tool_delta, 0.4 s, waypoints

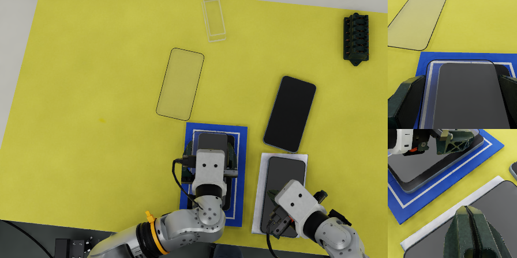R 147 923 61, -56 65 51, 68 0 73, 0. L 31 952 156, 4 49 87, 100 1 -5, 70. Camera 976, 0 98 20, 100 0 0

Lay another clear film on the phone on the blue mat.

R500500500 L498513497497501502490
